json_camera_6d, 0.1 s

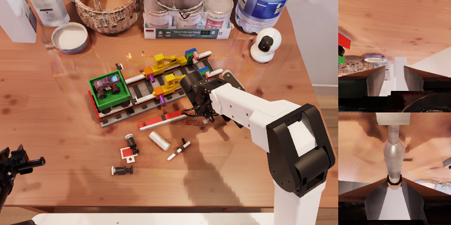R 192 -27 838, 58 -5 81, -56 -75 35, 20. L -366 90 652, -20 -45 87, -97 19 -12, 28. Camera 784, 3 -44 -90
{"right": {"position": [0.192, -0.027, 0.838], "rotation": [-0.589, 0.658, 0.469, -0.558, -0.751, 0.353], "gripper": 0.020}, "left": {"position": [-0.366, 0.090, 0.652], "rotation": [0.110, 0.873, 0.476, -0.974, 0.189, -0.122], "gripper": 0.028}}

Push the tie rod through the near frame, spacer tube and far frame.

{"right": {"position": [0.192, -0.030, 0.836], "rotation": [-0.592, 0.652, 0.474, -0.558, -0.756, 0.343], "gripper": 0.008}, "left": {"position": [-0.366, 0.090, 0.652], "rotation": [0.110, 0.873, 0.476, -0.975, 0.189, -0.121], "gripper": 0.027}}
